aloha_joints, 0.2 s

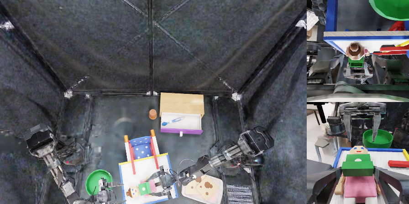R joints 26 -4 34 -138 11 142, -185 -5 214, -27 89 -37, 96 28 -1, 52. L joints -58 -3 31 69 62 -107, -211 126 200, 20 -84 -51, 97 23 1, 64. Camera -231 -23 1260, 43 1 -90, 2 -100 0
[-1.005, -0.057, 0.548, 1.202, 1.088, -1.861, 0.98, 0.448, -0.074, 0.588, -2.407, 0.184, 2.472, 0.80]

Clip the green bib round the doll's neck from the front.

[-1.005, -0.057, 0.548, 1.202, 1.088, -1.861, 0.99, 0.444, -0.063, 0.599, -2.437, 0.204, 2.499, 0.18]
